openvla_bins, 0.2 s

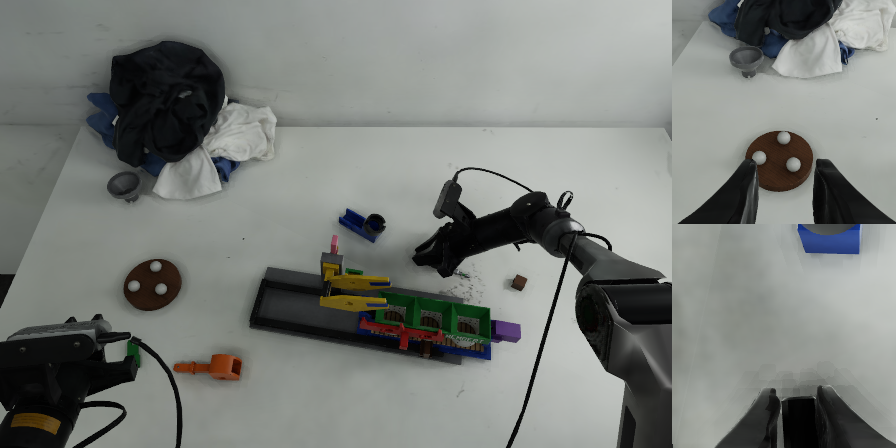R 160 57 876, -66 32 68, 38 -64 67, 14. L -293 121 549, -12 -51 85, 99 -8 10, 23. Camera 774, 0 -57 -82

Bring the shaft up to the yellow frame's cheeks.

128 127 127 128 128 128 8 128 128 128 128 128 128 62
